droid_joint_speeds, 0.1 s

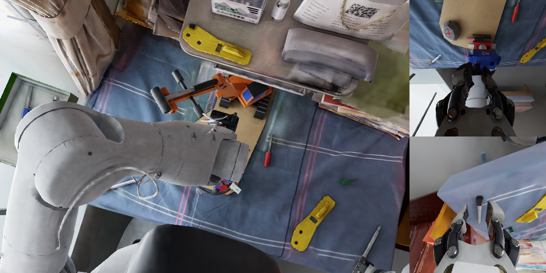R joints 27 -55 -126 -112 -118 17 21, 147 -495 42, 6 -1 -100, 29 96 1, 40. L joints -49 -97 47 -105 -111 35 -15, 301 1 228, 0 -1 -100, 0 -100 1, 18. Camera 218 8 1192, 16 4 -99, 27 -96 0

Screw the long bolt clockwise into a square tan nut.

[0.00, 0.00, 0.00, 0.00, 0.00, 0.00, 0.00, 0.67, 0.04, -0.02, 0.01, 0.00, -0.01, -0.02, 0.04, 0.88]
